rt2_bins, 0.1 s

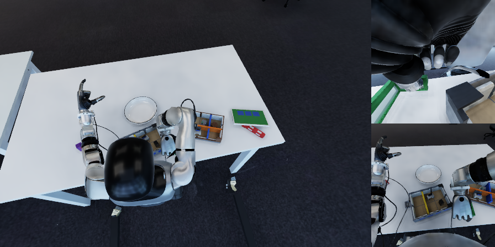R 160 -120 47, -3 -23 -97, 100 -4 -3, 7, tips -9 -87 129, -10 -106 128, 0 -81 80, 14 -82 76, 29 -85 72. L 463 228 197, 71 -70 -3, 63 62 46, 88, tips -18 37 135, -21 148 127, 0 80 79, 14 84 74, 31 84 74. Camera -142 -125 831, 50 -6 -87, -14 -99 0

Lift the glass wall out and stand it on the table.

0 128 129 128 128 128 128 255 128 128 128 128 128 128 128 128 128 128 128 128 128 128 128 128 128 128 128 128 128 0 128 128 128 128 128 128 128 128 128 128 128 128 128 128 128
